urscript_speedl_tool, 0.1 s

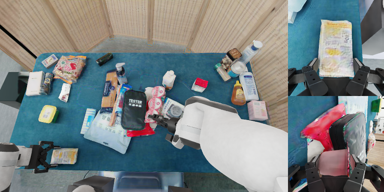R 40 782 176, -73 58 36, -54 -81 22, 60. L -449 822 0, 48 88 1, 2 1 -100, 70. Camera 840, -1 93 36, 100 1 0

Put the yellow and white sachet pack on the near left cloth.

speedl(in_tool([0.003, 0.000, -0.003, 0.00, 0.00, 0.00]), a=5) # right
rq_move(196) # right
speedl(in_tool([0.000, 0.000, 0.000, -0.02, 0.00, 0.03]), a=5) # left
rq_move(1) # left
